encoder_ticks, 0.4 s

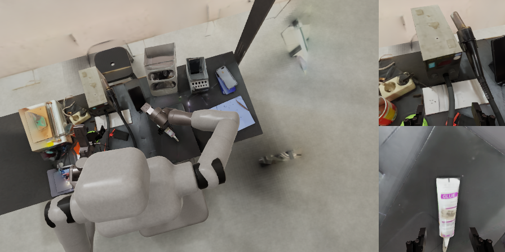R joints 45 33 -89 -91 106 53 -52, 301 -112 99, 0 0 -100, 55 -84 0, 63. L joints 37 15 2 -122 -9 30 1, 362 238 223, 81 -11 -58, -14 -99 -1, 70. Camera 1 -172 1449, 20 -5 -98, -25 -97 0
2557,2427,1037,1016,3256,2652,1458,63,2464,2218,2075,665,1943,2387,2061,70

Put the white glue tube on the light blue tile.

2542,2394,1015,1096,3174,2631,1544,63,2464,2218,2075,665,1943,2387,2061,70
